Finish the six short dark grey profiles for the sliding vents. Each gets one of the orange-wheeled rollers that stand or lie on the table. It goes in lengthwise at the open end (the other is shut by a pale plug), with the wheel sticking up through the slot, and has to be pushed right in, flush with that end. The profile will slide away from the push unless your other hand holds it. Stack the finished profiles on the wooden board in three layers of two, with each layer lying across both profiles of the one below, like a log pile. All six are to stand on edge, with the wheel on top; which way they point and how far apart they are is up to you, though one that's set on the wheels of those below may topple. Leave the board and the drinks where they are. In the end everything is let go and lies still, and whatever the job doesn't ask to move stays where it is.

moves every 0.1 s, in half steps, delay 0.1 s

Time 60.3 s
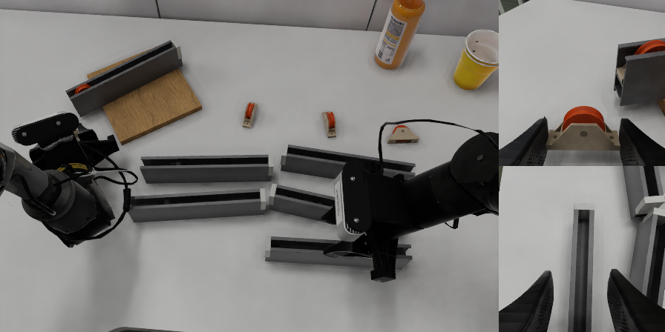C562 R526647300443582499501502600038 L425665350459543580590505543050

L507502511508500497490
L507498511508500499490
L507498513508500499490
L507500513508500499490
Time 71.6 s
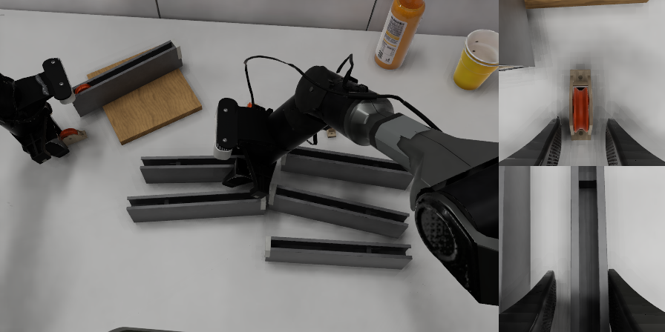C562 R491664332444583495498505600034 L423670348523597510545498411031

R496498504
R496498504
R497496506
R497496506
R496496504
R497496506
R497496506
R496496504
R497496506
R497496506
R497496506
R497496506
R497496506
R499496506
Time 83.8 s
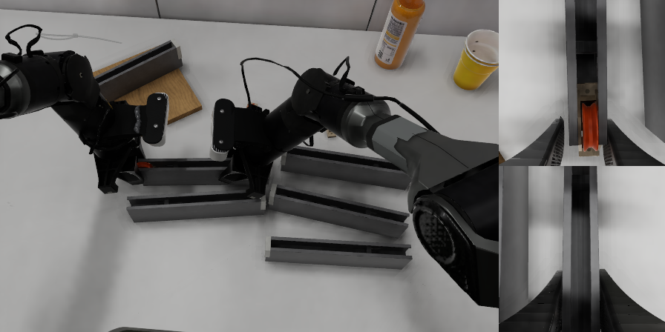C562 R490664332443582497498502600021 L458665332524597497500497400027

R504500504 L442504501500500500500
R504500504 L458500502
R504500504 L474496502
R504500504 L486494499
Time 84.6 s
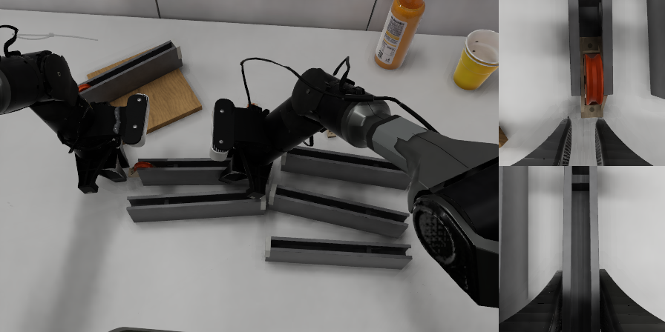C562 R490664332443582497498502600021 L451667333524597496500496400011

R504500502 L492492501
L492494501
L492494501
L496494500
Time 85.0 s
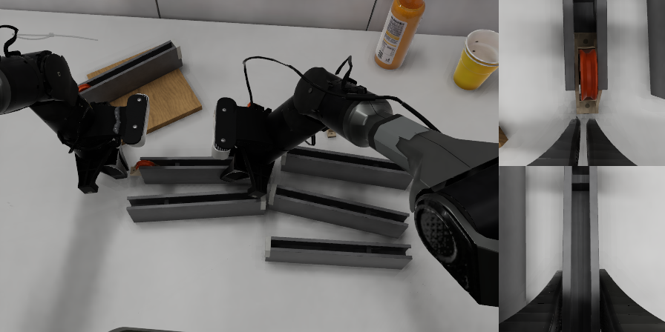C562 R491664333443582497499503600021 L451667333524597496500496400005

L500492500
L512492499
L522492500
L528492501
L529494505
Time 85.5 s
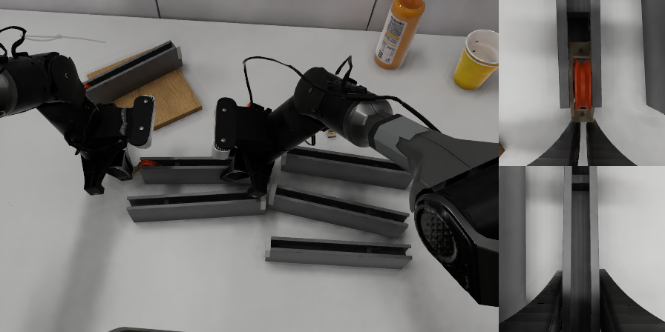C562 R491664333443582497498502600021 L454667332524597496499496400005

L527496506
L531496505
L536494503
R494500499 L544494502
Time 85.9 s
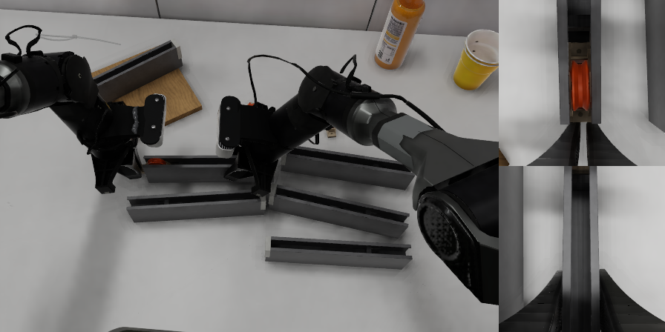C562 R492664333443582497499502600021 L457667333522597496500496400005

R492500497 L544494500
R490500497 L536494501
R488500495 L532492499
R485500493 L530492497
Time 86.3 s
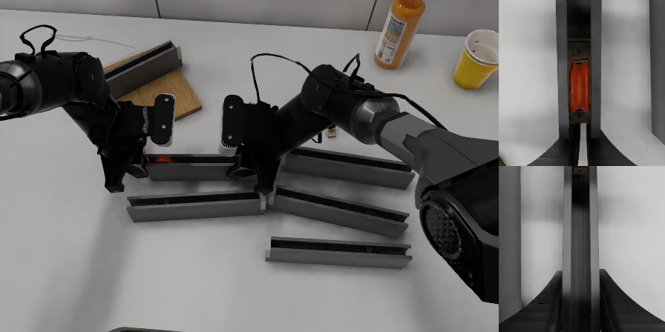C562 R493664334443582498499502600021 L459667333521598497501497400005

R485500493 L530492497499502494500
R485500493 L530492497499502494500
R485500493 L520492496499502494500
R485500493 L510492497501502494500
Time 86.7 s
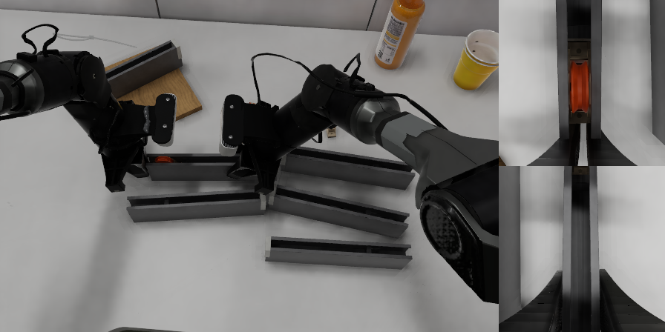C562 R493664334443582498499502600021 L459667333521598496501496400005

R485500493 L500492496501502494500
R485500493 L494492497501500494500
R485500493 L488494495
R490500495 L486492497
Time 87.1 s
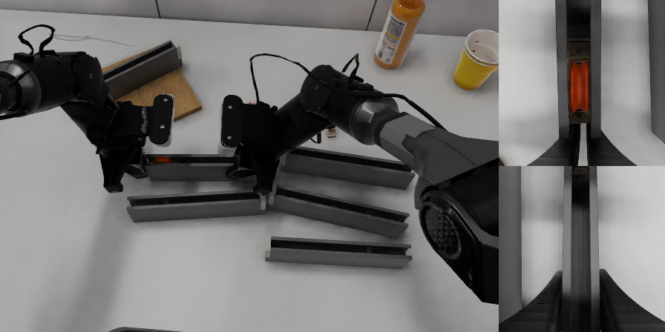C562 R492664334443582498499502600021 L458667333522598496500496400005

R494500499 L488492501
L488490503
L484490503
R504500504 L482490504
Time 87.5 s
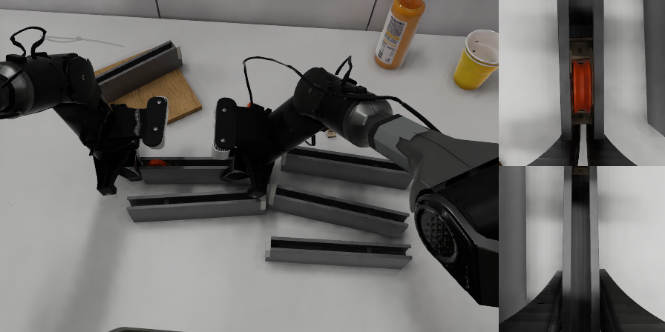C562 R490664332443582497499503600021 L456667332522597495500495400005

R507500505 L484490505
R509500507 L488490505
R511500507 L490490503
R511500507 L490490503
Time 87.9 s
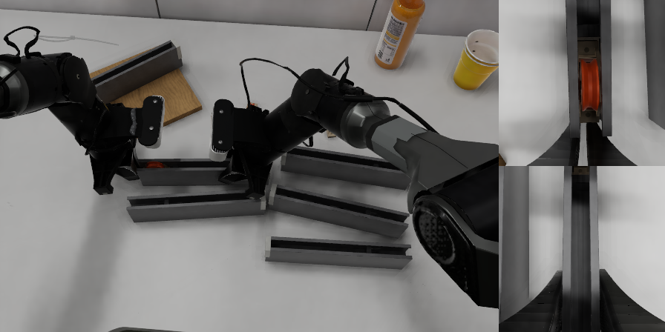C562 R490664332443582497498503600021 L456667332523597496500496400005

R511500507 L490490503
R511500507 L490492501
R511500507 L492492501
R509500507 L492492503
R507500505 L490492503
R506500503 L490492503
R507500505 L490492503
R507500505 L492492503
R506500503 L492492503
R507500505 L494492501
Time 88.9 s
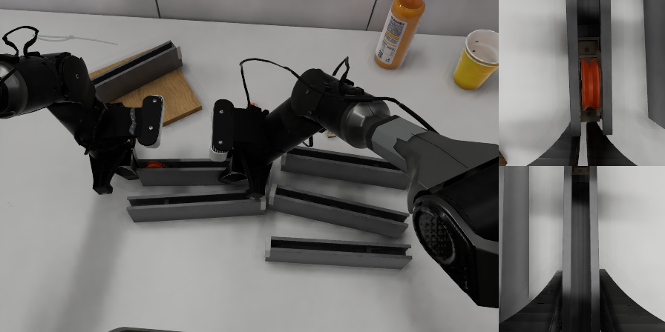C562 R490664332443582497498502600021 L456667332523597496500496400005

R507500505 L494494501
R506500503 L494496501
R506500503 L494496501
R506500503 L494496501
R507500505 L494496501
R507500505 L494496501
R506500503 L492496501
R506500503 L494496501
R506500503 L496498500
R506500503
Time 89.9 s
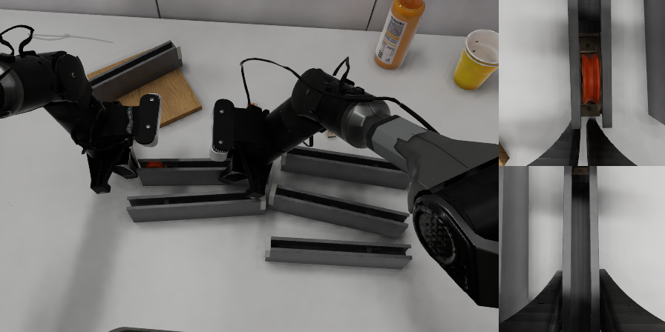C562 R490664332443582497498502600021 L455666333524597497500496400005

R504500504
R504500504
R504500502
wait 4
R502500502500500498514 L500500500500500500539
R502500502500500498512 L500500500500500500539
R500500500500500500510 L500500500500500500525
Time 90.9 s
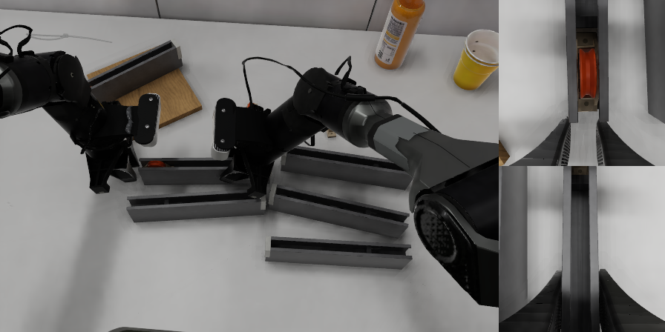C562 R490663333443582497498502600027 L455666333524597497500497400028

L500500500500500500506
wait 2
R500504498
R516488499 L512500499500500496500
R530474497 L522498500499500492500
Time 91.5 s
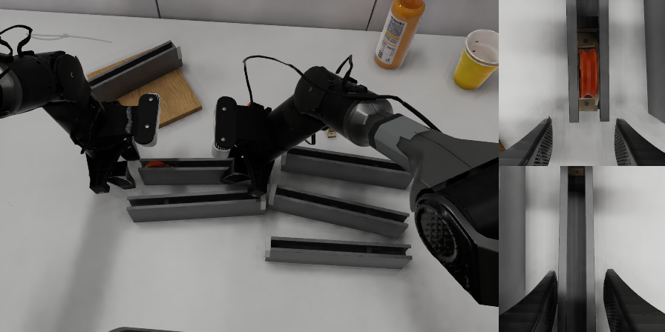C562 R491663333443582497498502600032 L455666333524597497500497400043

R546452498 L538498501501500486500
R554438497 L550500499501500484500
R556434495 L558502499500500482500
R542428494 L566504496500500480500
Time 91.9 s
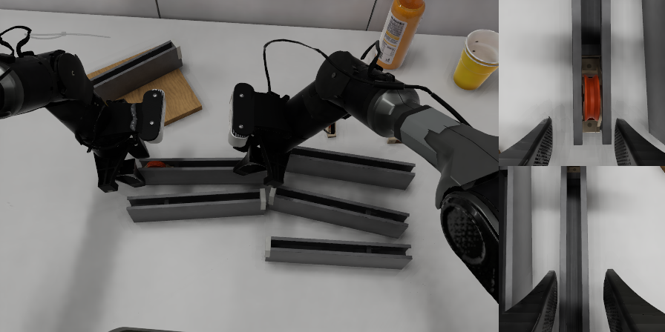C562 R497655334442581498499502600032 L460665333531595498501498400043

R528422494 L572506498500500478500
R515430493498500496500 L564506496500500480500
R520438496493510493500 L568506496498498478500
R528450497489520491500 L574506495498498476500
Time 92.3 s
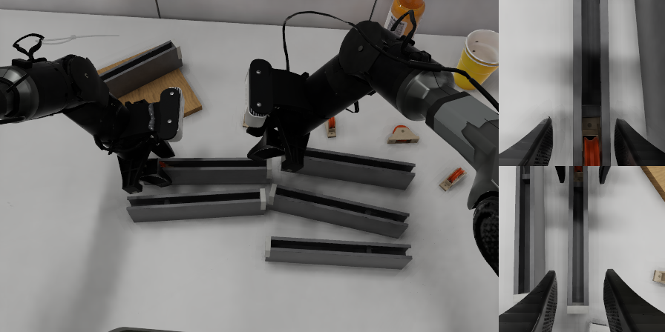C562 R501644333442582497498503600032 L470665333542591500502499400043

R542470498485532487500 L566508496498500480500
R550484499482540484500 L556506495501500484500
R556494497480544482500 L534506497499500490500
R558502495478546482500 L518506498
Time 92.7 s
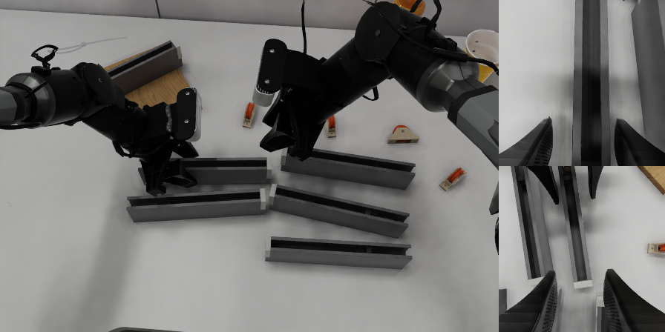C562 R507638333447585500515510598032 L479665333551586501504499400043

R560504493478546484500 L508508495
R560504495480548484500 L506508495
R560504495480548484500 L504506496
R558502495482548484500 L504506496
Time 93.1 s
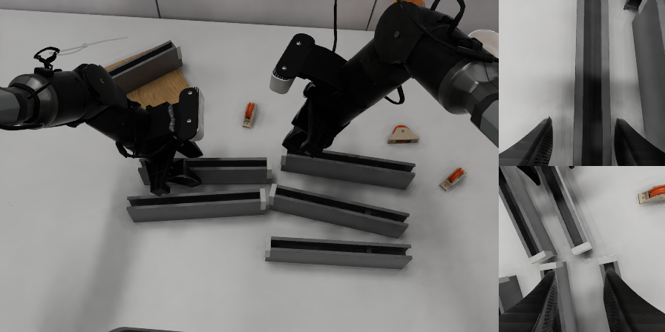C562 R516638333455589502541518590032 L480665334553585501504499400043

R558502495484548483500 L504506496
R560502495485550485500 L504506496
R560502495485550485500 L504506496
R560502497487550485500 L504506496
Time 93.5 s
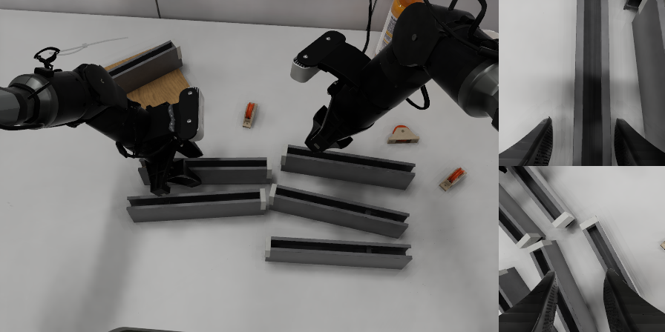C562 R524638333463593505564521574032 L480665333553585501504499400043

R560502495489550485500 L504504498
R560502495489550485500 L504502498
R560502495491550487500
R560502497491552487500
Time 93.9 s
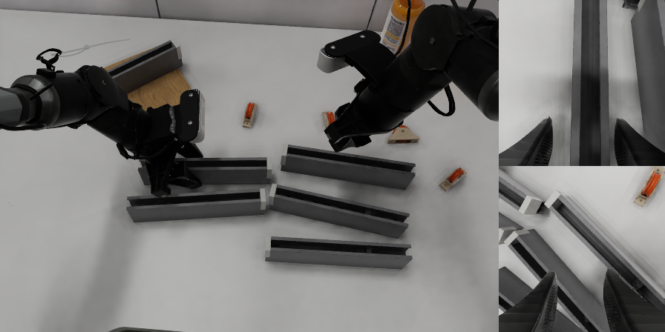C562 R533638332472596508583520552032 L481666333552585501504498400043

R560502497493552487500
R560502497493552487500
R560502495495552486500
R560502495495552486500
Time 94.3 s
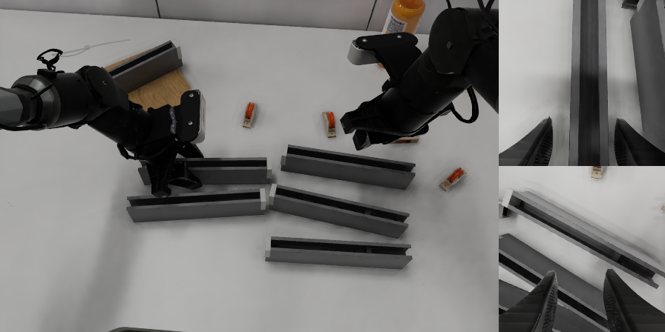C562 R541638332480597510595517526032 L481666333552585500503498400043

R560500495497552486500
R560500497497552486500
R560500497497552488500
R560500495499552488500
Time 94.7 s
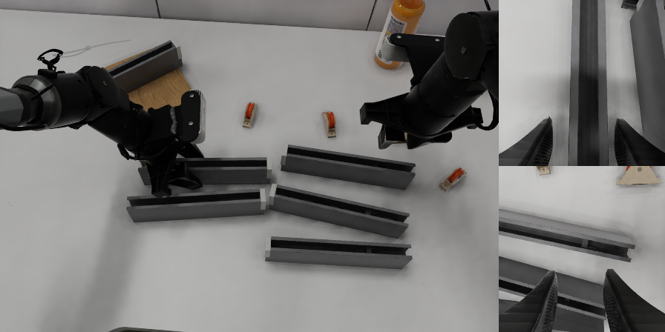C562 R550638332489599512599511498032 L481666333552585500503498400043

R562500494501552488500
R560500495501552488500
R562500496501552488500
R560500497503552488500
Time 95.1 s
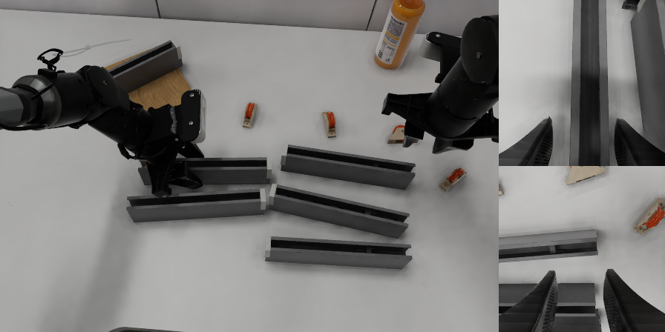C562 R559638331498599513595506470032 L481666333552585500503498400043

R562500494505552488500
R560500495505552488500
R562498496507552487500
R560498499507552487500
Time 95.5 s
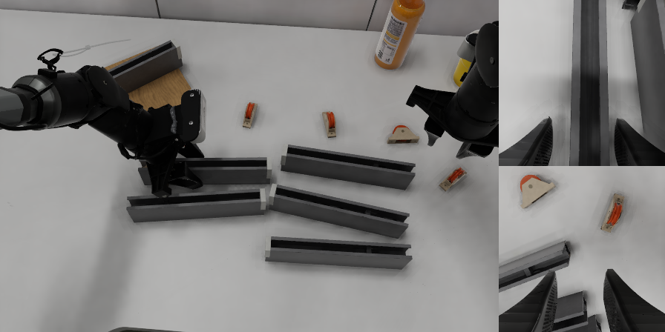C562 R568638331508599513583501444032 L481666333552585500503498400043

R556506497507548487500
R550516497507542489500
R536544499505528491500
R522560502505516493500
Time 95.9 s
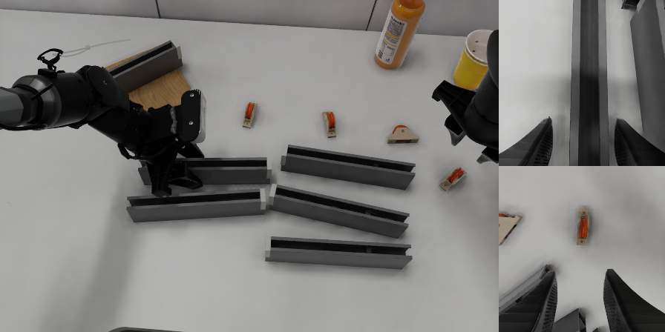C562 R576640330516598513566499425032 L481666333553585500503498400043

R510554505504506496500
R507552505
R507546505
R507544505
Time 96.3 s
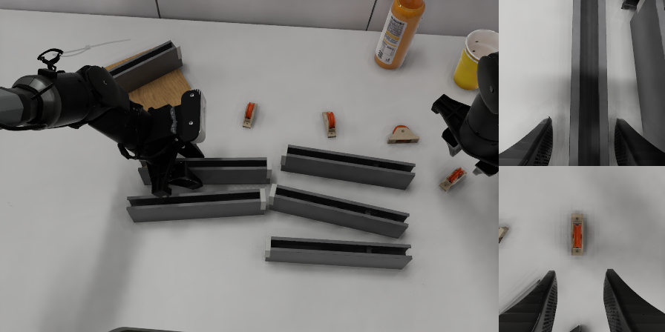C562 R577647330518598513563499422032 L481666333553585500503498400043

R506540503
R504534504
R504526504
R504524504
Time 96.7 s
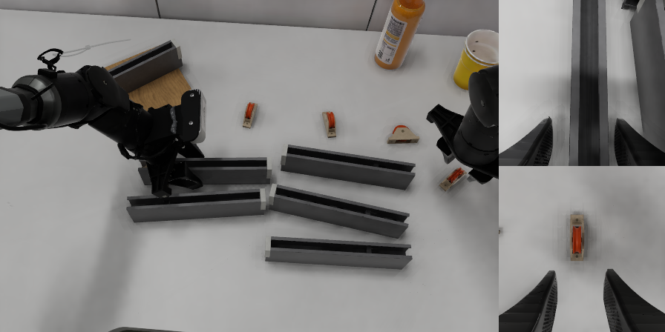C562 R577652330518597513563499422032 L481666333553585500503498400043

R504524504
R504526504
R504526502
R504522502
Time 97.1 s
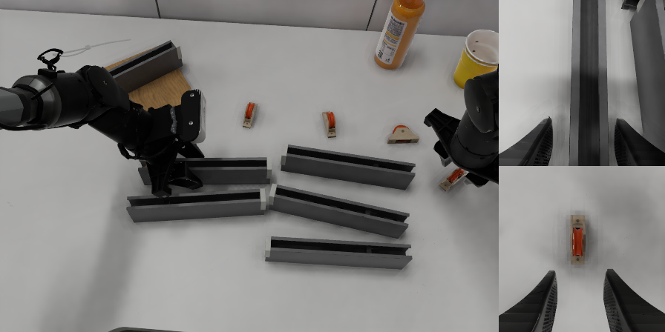C562 R577655330518597514562499422032 L481666333553585500503498400043

R504516502
R504510502
R504508502
R504508502
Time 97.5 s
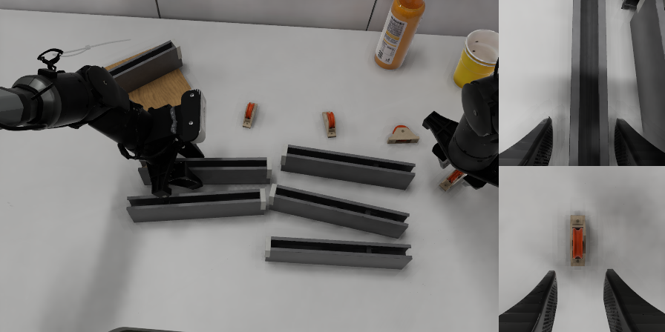C562 R577656330518597514562499422032 L481666333553585500503498400043

R504508502
R504508502
R504508502
R502504500
hold
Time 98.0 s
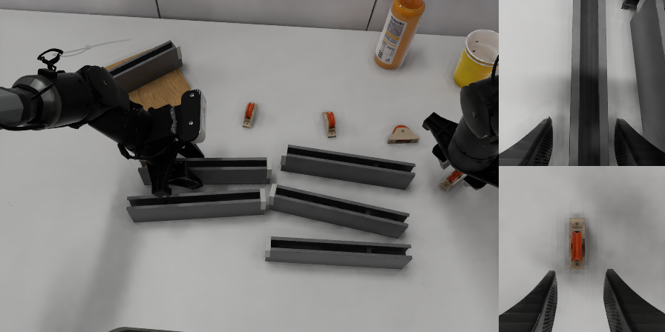C562 R578657330519597514563499422032 L481666333553585500503498400043

hold
hold
R500506504 L500500500500500500460
R503512506500502500500 L500500500500500500460
R503524508 L500500500500500500472
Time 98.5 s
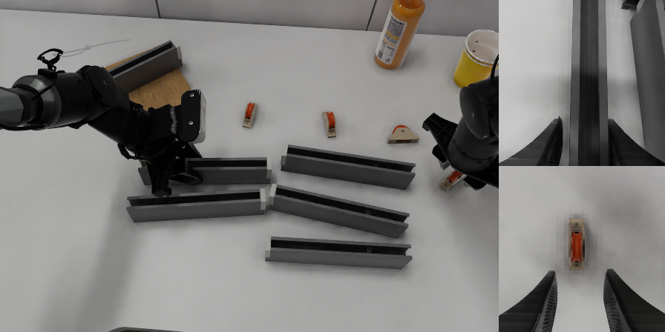C562 R578658330519597514563499422032 L481666333553585500503498400025

R503530510502504500500 L500500502500500500480
R503534510 L500484502500500500480
R503534506 L500468500500500500480
R500532502 L498442502
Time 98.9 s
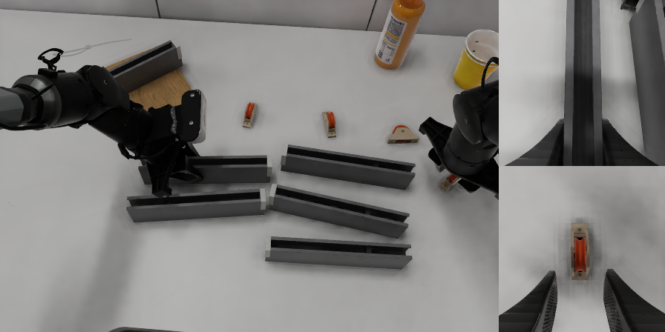C562 R578663331519597514562499421032 L481665333552585500503498400021

R500530500 L496416504
R500522502 L499418508
R500518502 L482430524504488500490
R500514502 L465442539504478502490
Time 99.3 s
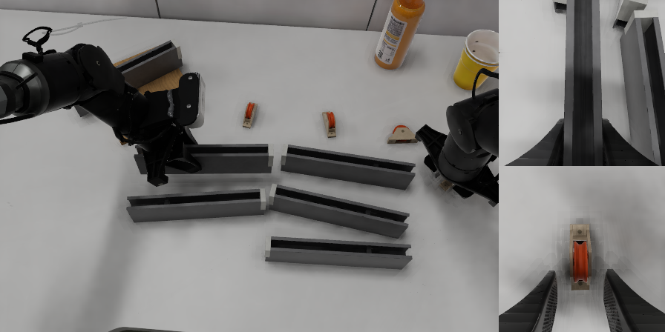C562 R578667331519597514561499421032 L481656333553585499503497400021

R500510500 L447460555502466502490
R500506500 L434472568504460500490
R500502500 L441480562504466500490
L442484566506464499490
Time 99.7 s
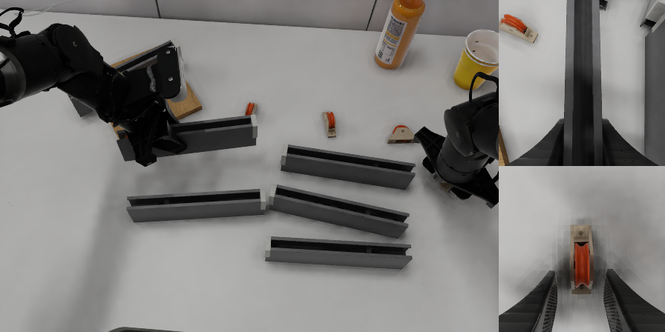C562 R578669331519597514561499421032 L474652340551586506518496402021

L440484572506462501490
L448488565506466501490
L442490568506464501490
L440492568506462501490
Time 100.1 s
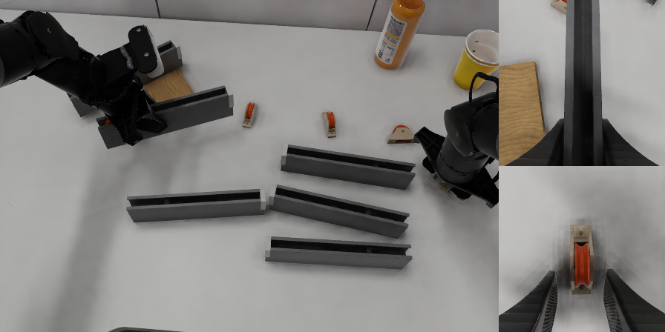C562 R578669331519597514561499421032 L466651348549586514535496406021

L444492565506464501490
L451500559506470501490
L458506550506476501490
L468506541506480501490
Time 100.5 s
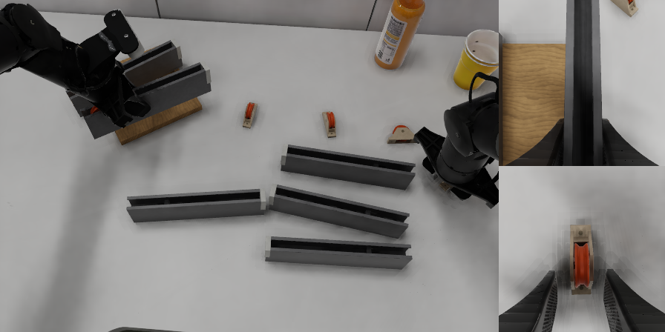C562 R578669331519597514561499421032 L459652356546586522550496414021

L477510530506486501490
L486508521506492501490
L490508519508494501490
L491508515508496499490
